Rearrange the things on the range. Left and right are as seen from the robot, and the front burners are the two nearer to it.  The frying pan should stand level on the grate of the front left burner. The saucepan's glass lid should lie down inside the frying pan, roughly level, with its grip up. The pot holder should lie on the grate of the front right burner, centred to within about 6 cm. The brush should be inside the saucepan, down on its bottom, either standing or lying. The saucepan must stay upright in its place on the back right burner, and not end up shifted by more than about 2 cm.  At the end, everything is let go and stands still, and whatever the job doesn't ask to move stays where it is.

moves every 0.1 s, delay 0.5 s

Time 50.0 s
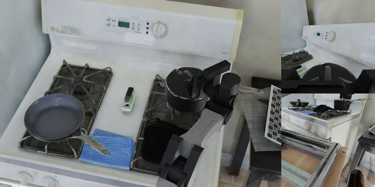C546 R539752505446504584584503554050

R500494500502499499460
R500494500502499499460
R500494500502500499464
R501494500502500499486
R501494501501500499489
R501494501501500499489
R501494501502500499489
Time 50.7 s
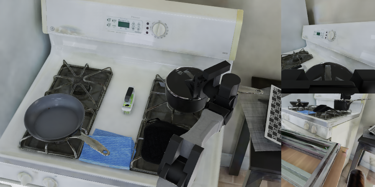C546 R539752505446504584584503554025

R501495501
R501497501
R501497501
R501497501
R501487501503501500490
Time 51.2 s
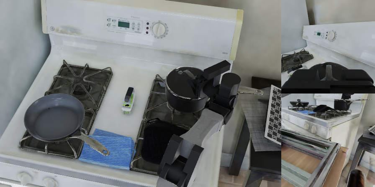C546 R539752505445504584584504555012

R501479501503501500490
R501471501504502501490
R501463500505502501490
R501460500505502501490
R501455500505503500490
R501459499505502499490
R501470499504502499490
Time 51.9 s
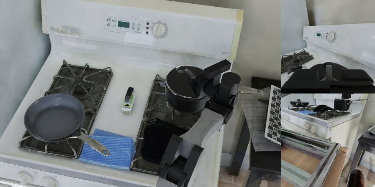C546 R539750505445503584584504555012

R500479498
R500482498
R500482498
R501482498
R500483498
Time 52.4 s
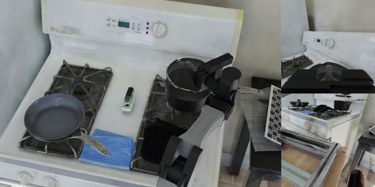C546 R539742506446499584584503554012

R500483498
R499483498
R499485497
R499489498
R500497499
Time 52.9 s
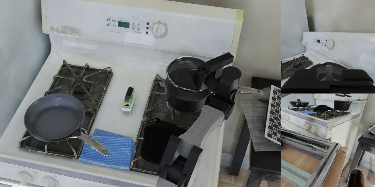C546 R539742506447499585585504553012

R501506500
R501512501
R501512501
R501512501
R501511501
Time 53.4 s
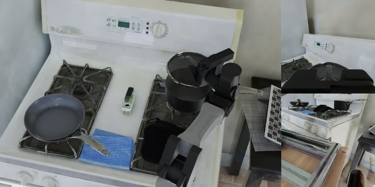C546 R539735505448497585585500553012

R501510501
R501509501
R501509501
R501508501
R501508501
R501507501
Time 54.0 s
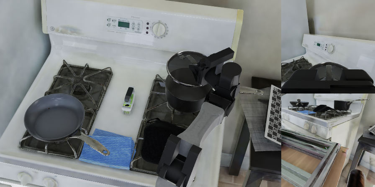C546 R539735505448498585585501553012

R501507501
R501507501
R494503500
R488500498
R481493496
R473471493
R464440492508500495490
R470422493513499492490
R478425495514498492490
R477434494513499492490
R473450490509500495490
R466457488506501496490
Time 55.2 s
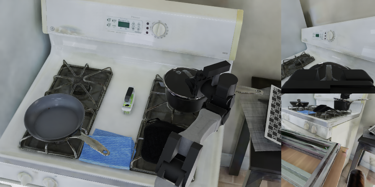C546 R536751504449505586585515550012

R459458488507500495490
R455455489508500494490
R454455488510500493490
R456457488511501493490
R458460487511502493490
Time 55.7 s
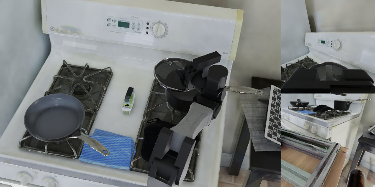C546 R527739502448502586585510551012

R458463487511502493490
R469464490511502493490
R468464491511502493490
R467464490511503493490
R465465489510503494490
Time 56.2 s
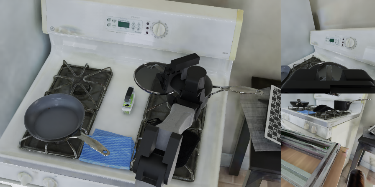C546 R509739498447506585585513552012

R460464488510502494490
R458464489511502494490
R458465488511502494490
R472464491511502495490
R473465492511503496490
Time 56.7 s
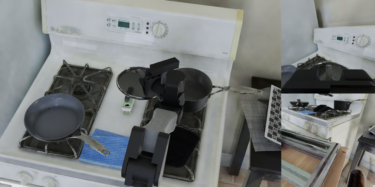C546 R495741494449508585586511550012

R471466491511504496490
R466468489511504496490
R471465491511502496490
R468464491512501496490
R469464491512502497490
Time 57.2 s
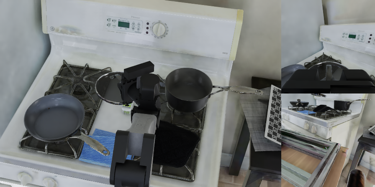C546 R477742490448511585585510551012

R465466489511503497490
R473465492511503497490
R470465492511502498490
R470465491511503498490
R466466490511504498490
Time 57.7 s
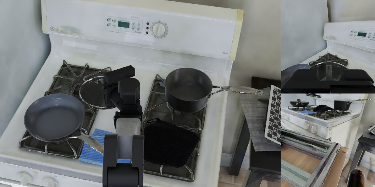C546 R464745487450514585587509549012

R474465492511503499490
R471465491511502499490
R471465492511503499490
R467465491511504500490
R475463493511503500490
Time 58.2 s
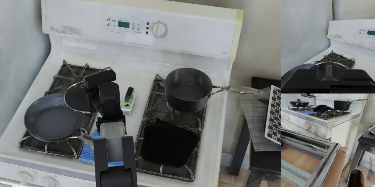C546 R451747483452516586588507548012

R473470492511502501490
R474477493510503501490
R471483493509504501490
R475497495508503501490
R480510497507502501490
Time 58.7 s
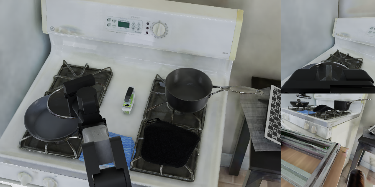C546 R436748479453518586588504547012

R490523501505502500490
R497523504503503500490
R500519505503502500490
R500509506506502501490
R499501506508501502490
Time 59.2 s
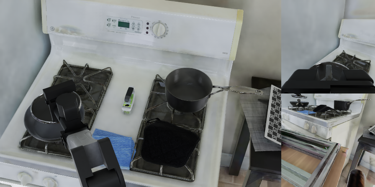C546 R424749475453516587588502547012

R499499506508501502490
R499499505507500502490
R498498505506500502490
R498498504506500501490
R498498504505500501490
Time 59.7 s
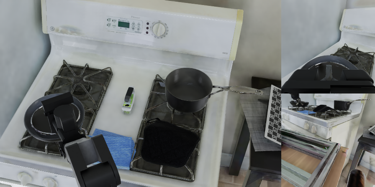C546 R423763474455520587589501545012

R499499504505500501490
R499500504505500501490
R499498503505500501490
R499497502504500501490
R499497502504500500490
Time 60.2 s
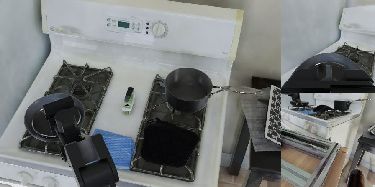C546 R423766474455519588589501545012

R500496502504500500490
R500497502503500500490
R500496502503500500490
R499496502503500500490
R500496502503500500490
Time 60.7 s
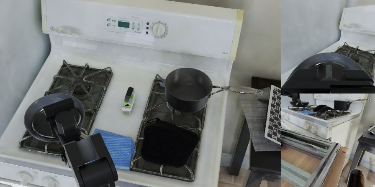C546 R423768475455517588589501545012

R500496502
R500497501
R500498501
hold
hold
